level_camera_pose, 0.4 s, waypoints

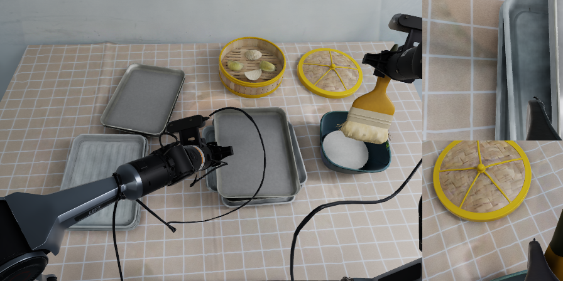R 411 485 476, 20 76 62, 95 0 -31, 29. L -1 622 323, 29 81 50, 93 -35 3, 24. Camera 727, 0 86 50, 100 0 0
R603621369520576562595500469029 L500655331529581550593465503024

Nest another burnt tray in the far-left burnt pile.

R603621369520576562595500469000 L502654331532580551592461503025
